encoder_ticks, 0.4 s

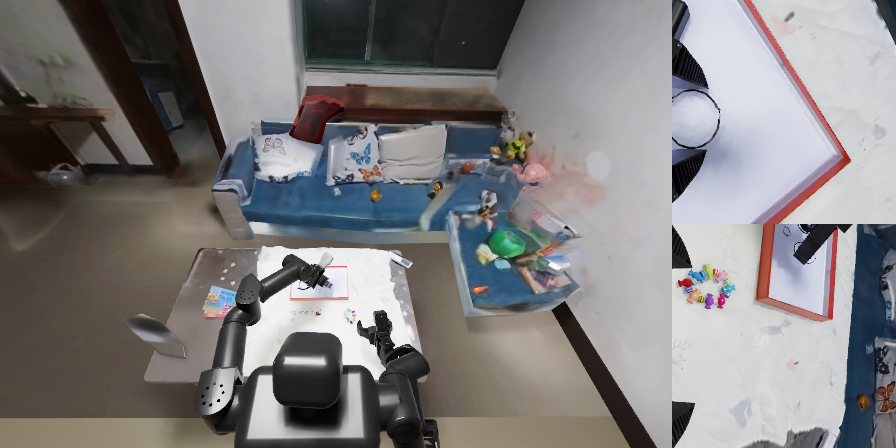R joints 23 -15 -14 -159 -40 80 -14, 361 -224 123, 77 14 -62, 17 -99 -1, 94. L joints -82 9 -93 -55 100 53 20, 592 -20 34, 34 -24 -91, -58 -82 -1, 49. Camera -102 -52 1259, 67 -2 -74, -1 -100 2
2310,1877,1894,234,1596,2954,1892,94,1112,2152,985,1423,3182,2651,2271,49

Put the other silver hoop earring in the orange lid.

2310,1877,1894,234,1596,2954,1892,94,1124,2149,999,1427,3172,2655,2270,36
